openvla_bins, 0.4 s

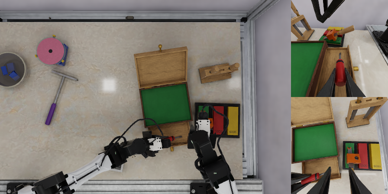R 205 120 1076, -2 -50 86, 100 0 2, 41. L 86 179 1144, 89 -12 45, 16 99 -4, 19. Camera 1230, 1 -5 -100

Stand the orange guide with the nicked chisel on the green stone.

112 96 120 140 126 124 100 128 128 131 128 128 128 0
